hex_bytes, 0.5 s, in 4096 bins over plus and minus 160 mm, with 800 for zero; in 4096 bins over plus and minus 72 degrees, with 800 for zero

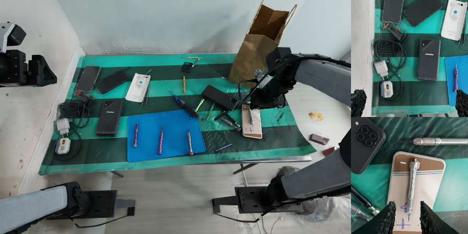R 326 535 339, 1 99 12, 100 -1 1, 28. L -346 309 269, 1 89 45, 100 -3 4, 93. Camera 609, 1 88 48, 100 -1 0

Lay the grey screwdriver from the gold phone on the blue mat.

7FC80280C802800801B13800800800800800800008
